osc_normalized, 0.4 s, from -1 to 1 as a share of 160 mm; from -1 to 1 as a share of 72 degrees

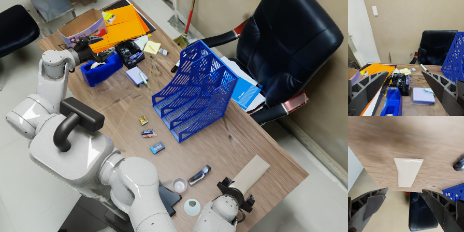R 253 -489 91, 69 -13 -71, 18 98 0, 78. L 463 315 233, 93 -23 -27, -25 -97 -1, 79. Camera -103 -397 1198, 39 24 -89, 53 -85 0

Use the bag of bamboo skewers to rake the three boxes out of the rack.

done
